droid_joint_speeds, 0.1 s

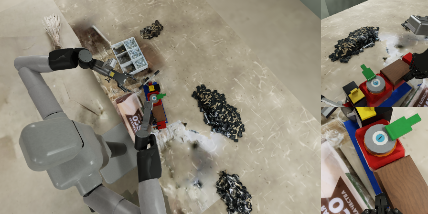R joints 129 45 -123 -124 132 33 -26, 395 -27 125, 40 41 -82, 71 -71 -1, 0. L joints -83 91 72 -126 -85 39 -25, 399 163 218, 49 -69 -53, -81 -58 0, 69. Camera 336 -203 1046, 15 20 -97, 83 -56 1

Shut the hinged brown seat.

[0.29, 0.21, 0.07, -0.10, 0.20, 0.27, -0.01, 1.00, 0.00, 0.00, 0.00, 0.00, 0.00, 0.00, 0.00, 0.00]
